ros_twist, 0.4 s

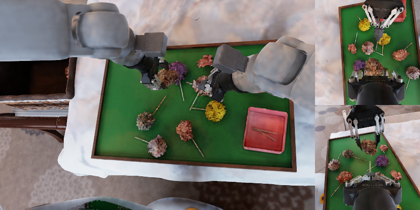R 424 -28 202, 7 64 -77, 99 -12 0, 1. L 432 62 220, 10 -13 -99, -99 -9 -9, 50. Camera 177 -186 914, 23 34 -91, 23 -93 -28

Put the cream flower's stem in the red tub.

right_twist: {linear: {x: -0.002, y: -0.020, z: -0.003}, angular: {x: 0.00, y: 0.00, z: 0.00}}
right_gripper: {position: 0.000}
left_twist: {linear: {x: 0.000, y: 0.000, z: 0.000}, angular: {x: 0.00, y: 0.00, z: 0.00}}
left_gripper: {position: 0.009}
